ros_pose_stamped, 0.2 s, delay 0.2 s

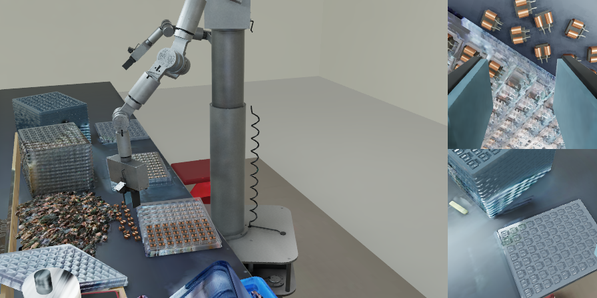R 528 -415 400, 72 -3 -69, -1 -100 3, 82. L 314 579 125, -7 -2 -100, 78 -63 -4, 32. Base. Camera -60 2133 885, 4 -94 -34, -100 -4 0
right_pose: {position: {x: 0.5277, y: -0.4151, z: 0.3998}, orientation: {x: 0.920, y: -0.001, z: 0.391, w: 0.016}}
right_gripper: {position: 0.0820}
left_pose: {position: {x: 0.3138, y: 0.5789, z: 0.1251}, orientation: {x: -0.902, y: -0.431, z: 0.033, w: 0.007}}
left_gripper: {position: 0.0322}
base: {forward: 0.0000, left: 0.0000, turn_left: 0.000}

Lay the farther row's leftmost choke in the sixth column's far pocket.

right_pose: {position: {x: 0.5287, y: -0.4154, z: 0.3960}, orientation: {x: 0.920, y: -0.001, z: 0.391, w: 0.016}}
left_pose: {position: {x: 0.3242, y: 0.5854, z: 0.1116}, orientation: {x: -0.889, y: -0.456, z: 0.052, w: 0.003}}
left_gripper: {position: 0.0319}
base: {forward: -0.0002, left: 0.0000, turn_left: 0.000}
